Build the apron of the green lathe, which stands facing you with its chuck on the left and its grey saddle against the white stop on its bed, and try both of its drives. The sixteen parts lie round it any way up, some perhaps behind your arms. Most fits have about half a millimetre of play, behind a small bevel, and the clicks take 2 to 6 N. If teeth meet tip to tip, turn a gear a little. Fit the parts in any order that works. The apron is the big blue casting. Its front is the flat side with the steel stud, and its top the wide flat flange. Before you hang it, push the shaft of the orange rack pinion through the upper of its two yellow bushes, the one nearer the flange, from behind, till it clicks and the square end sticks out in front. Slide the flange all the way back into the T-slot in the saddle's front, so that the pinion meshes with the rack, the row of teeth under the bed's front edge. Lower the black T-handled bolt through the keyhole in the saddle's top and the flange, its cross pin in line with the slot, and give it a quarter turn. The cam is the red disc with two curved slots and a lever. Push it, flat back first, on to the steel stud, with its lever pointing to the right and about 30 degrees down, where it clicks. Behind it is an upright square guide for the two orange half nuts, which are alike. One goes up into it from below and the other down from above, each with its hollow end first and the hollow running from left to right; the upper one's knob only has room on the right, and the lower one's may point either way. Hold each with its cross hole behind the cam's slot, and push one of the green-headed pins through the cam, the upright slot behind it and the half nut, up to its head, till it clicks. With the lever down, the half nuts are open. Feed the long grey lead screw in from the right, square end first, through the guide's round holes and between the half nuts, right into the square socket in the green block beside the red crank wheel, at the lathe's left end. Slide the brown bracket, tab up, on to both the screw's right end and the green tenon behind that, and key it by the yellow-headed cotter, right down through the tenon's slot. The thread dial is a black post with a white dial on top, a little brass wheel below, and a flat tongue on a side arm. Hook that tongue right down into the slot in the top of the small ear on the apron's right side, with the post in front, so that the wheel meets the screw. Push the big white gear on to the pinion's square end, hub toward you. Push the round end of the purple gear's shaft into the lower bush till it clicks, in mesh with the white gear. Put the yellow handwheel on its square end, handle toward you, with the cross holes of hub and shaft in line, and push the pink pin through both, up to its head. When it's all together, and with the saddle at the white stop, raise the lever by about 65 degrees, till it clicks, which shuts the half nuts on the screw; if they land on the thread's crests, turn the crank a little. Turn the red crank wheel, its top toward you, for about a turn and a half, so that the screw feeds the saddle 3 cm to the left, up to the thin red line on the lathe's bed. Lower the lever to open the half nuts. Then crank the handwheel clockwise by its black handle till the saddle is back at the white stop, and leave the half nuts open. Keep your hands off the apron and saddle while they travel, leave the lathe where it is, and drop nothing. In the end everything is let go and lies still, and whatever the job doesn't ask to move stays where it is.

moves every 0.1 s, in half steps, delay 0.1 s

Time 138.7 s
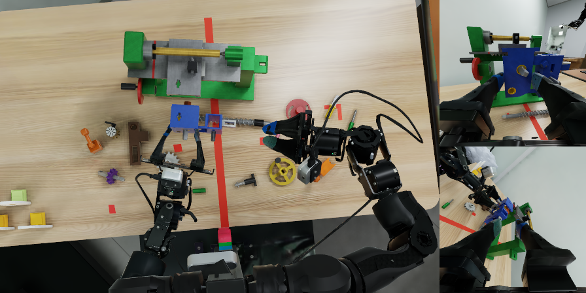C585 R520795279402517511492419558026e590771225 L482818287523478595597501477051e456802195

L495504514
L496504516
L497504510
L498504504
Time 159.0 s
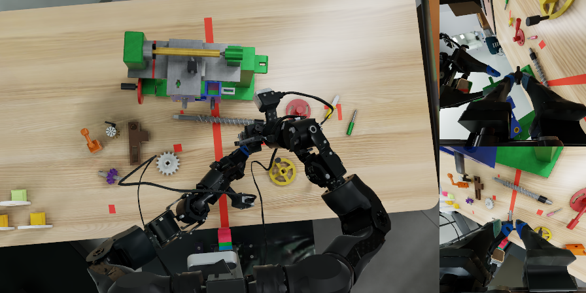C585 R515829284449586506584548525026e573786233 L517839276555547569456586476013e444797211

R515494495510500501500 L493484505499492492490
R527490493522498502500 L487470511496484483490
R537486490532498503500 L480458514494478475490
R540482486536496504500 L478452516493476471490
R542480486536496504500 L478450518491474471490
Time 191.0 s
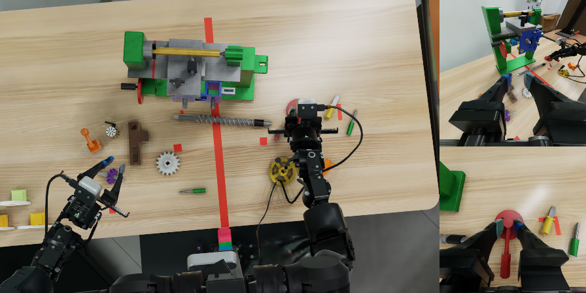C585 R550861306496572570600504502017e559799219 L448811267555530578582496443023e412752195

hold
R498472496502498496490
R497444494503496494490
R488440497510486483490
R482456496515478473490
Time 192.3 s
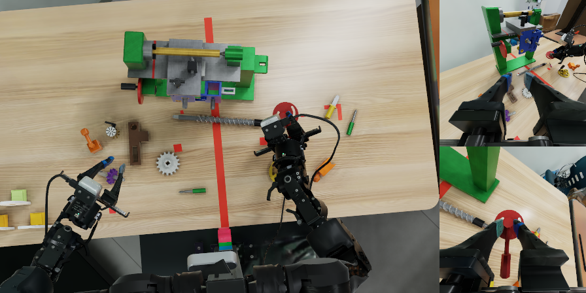C585 R537846300495560580585461535017e566797212 L448811267555530578582496443023e412752195

R473476487513474473490
R473474487513474471490
R471474487515474471490
R471474487515474473490
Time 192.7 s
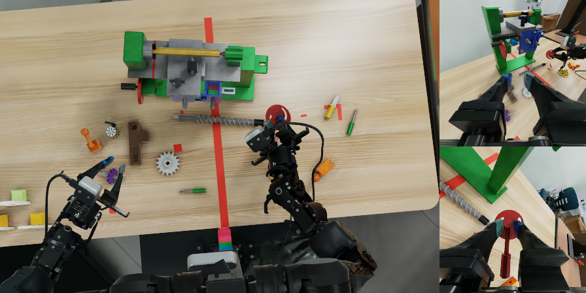C585 R531843297491555583568443545017e569796212 L448811267555530578582496443023e412752195

R473476487513474473490
R473474487515474473490
R471474487515474473490
R469474489513474473490
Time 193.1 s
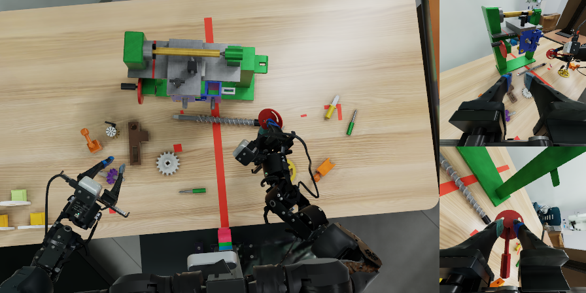C585 R525839293486549586544426550017e571795212 L448811267555530578582496443023e412752195

R469474493513474473490
R466472495515472473490
R468474497515472473490
R468476497513472475490
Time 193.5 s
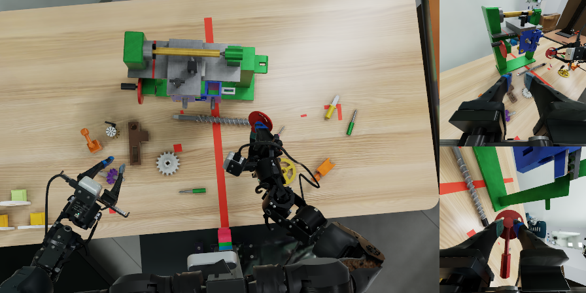C585 R518836291478546586519416550017e572794214 L448811267555530578582496443023e412752195

R468476499513474475490
R468474499515474473490
R466474499515472473490
R466476499513472475490
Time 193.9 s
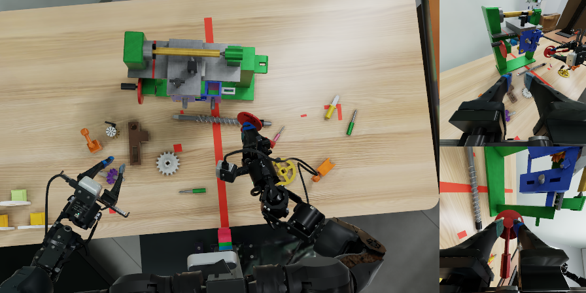C585 R511833290471544585494411545017e573793218 L448811267555530578582496443023e412752195

R466476499513472475490
R466476497515472475490
R466476497515472475490
R466476497513472473490
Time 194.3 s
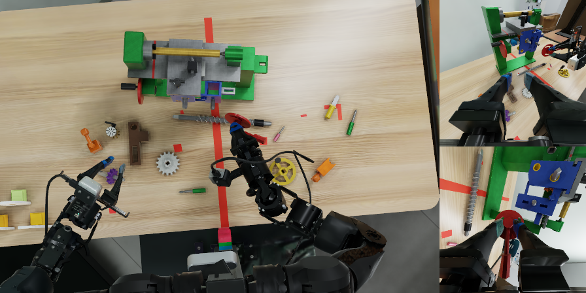C585 R506830289464544582473411536017e573792222 L448811267555530578582496443023e412752195

R466474497513472473490
R466474497515472475490e498494520
R468478497512472477490
R470480497510476479490
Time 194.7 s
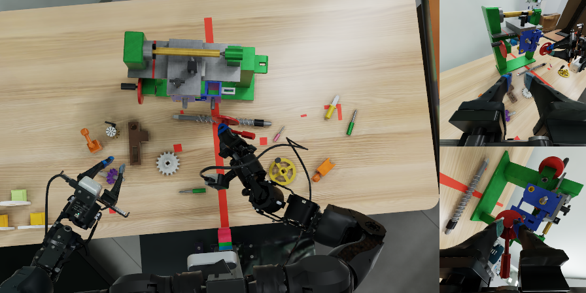C585 R499827288457546578448417520017e573790227 L448811267555530578582496443023e412752195

R476480498510482485490
R480484502509486489490
R479486504507486491490
R481486506505488492490
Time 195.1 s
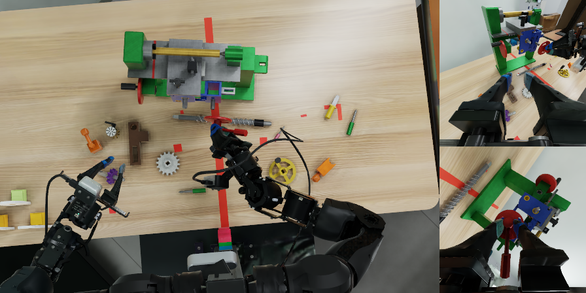C585 R495825288453547575439422510017e573789230 L448811267555530578582496443023e412752195

R491490509505492494490
R497494512
R498496516
R499496514
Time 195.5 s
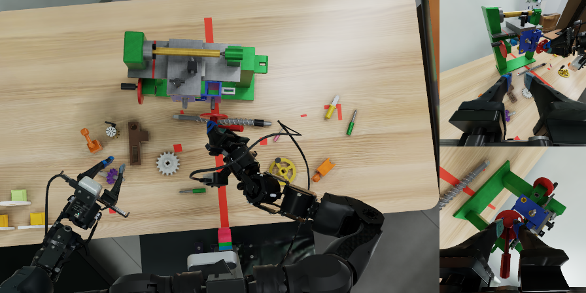C585 R495824290452547574436423507017e572788232 L448811267555530578582496443023e412752195

R497494508
R498496502e499504494
R498496500e499506494
R500496500
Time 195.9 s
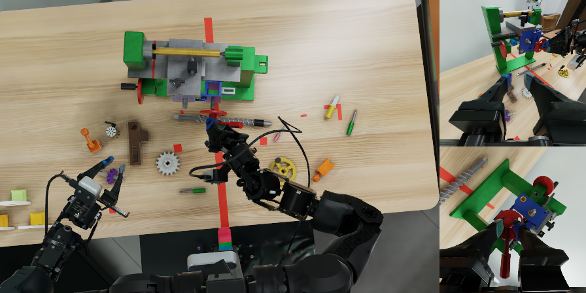C585 R494823291452546574436423506017e571788233 L448811267555530578582496443023e412752195

hold
hold
hold
hold
hold
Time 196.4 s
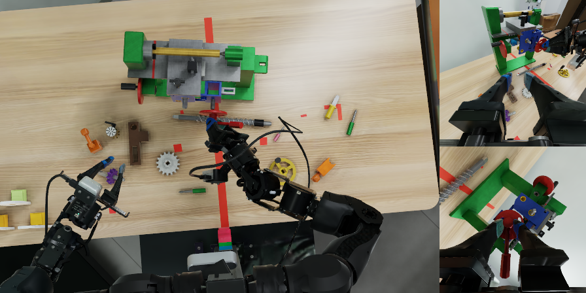C585 R494824291452546574436423506017e571789232 L448811267555530578582496443023e412752195

hold
R498498502
R496498504
R497498506500500502490
R495498506
R497500508
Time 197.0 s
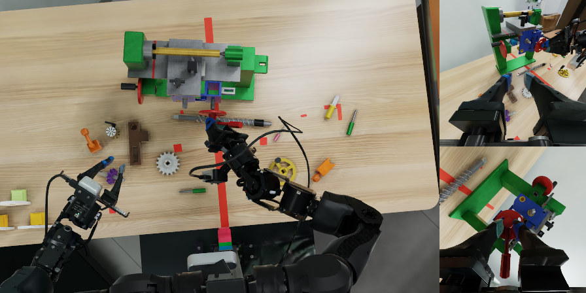C585 R494823291451546574437423506017e571789232 L448811267555530578582496443023e412752195

R499502510
R501500512
R501500512
R499498510
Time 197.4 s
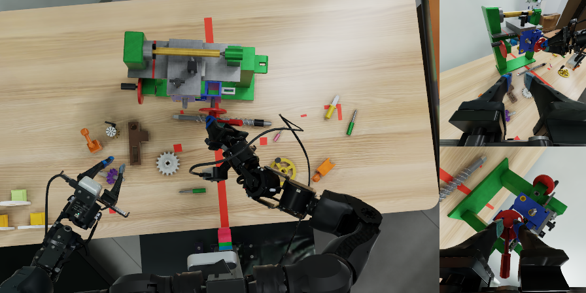C585 R494824293451546574437423506017e571789233 L448811267555530578582496443023e412752195

R499498510
R499498508
R499500506
hold
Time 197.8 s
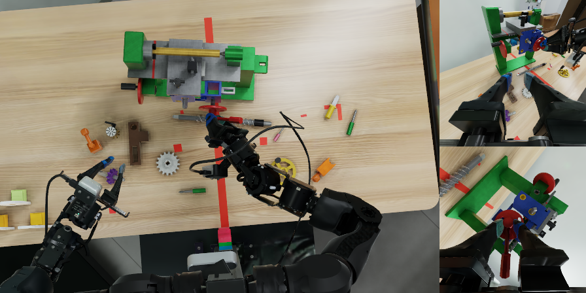C585 R494823294451546574437423506017e571788233 L448811267555530578582496443023e412752195

hold
R500500500500502500490
R500498498502504500490
R500498502
R501496510
R503498512
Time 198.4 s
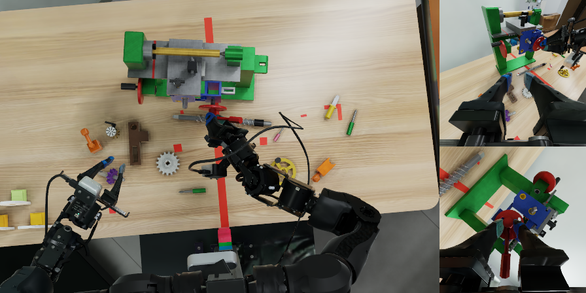C585 R494823294452546575437423507017e570789233 L448811267555530578582496443023e412752195

R503498514
R502498516
R501498512
R501500512
